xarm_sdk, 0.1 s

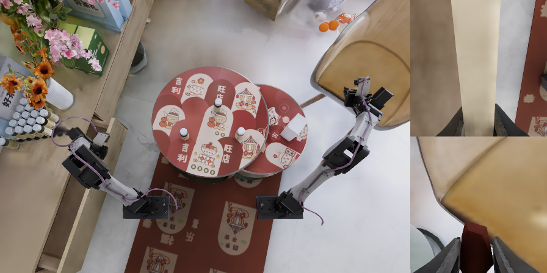R 518 -641 121, 77 4 -64, 3 -100 -3, 27. L 251 558 -35, 3 1 -100, -26 -96 -2, 19. Camera 6 31 1262, 25 0 -97, 0 -100 0
right.set_servo_cartesian([518.0, -640.8, 120.6, -177.7, -50.2, -0.1])
right.set_gripper_position(259)
left.set_servo_cartesian([251.4, 558.0, -35.5, -178.8, -1.4, -15.3])
left.set_gripper_position(180)

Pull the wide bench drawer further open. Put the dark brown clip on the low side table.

right.set_servo_cartesian([505.9, -619.3, 141.4, -178.3, -50.7, 1.8])
right.set_gripper_position(0)
left.set_servo_cartesian([243.0, 538.0, -33.7, -178.2, -0.2, -14.7])
left.set_gripper_position(0)
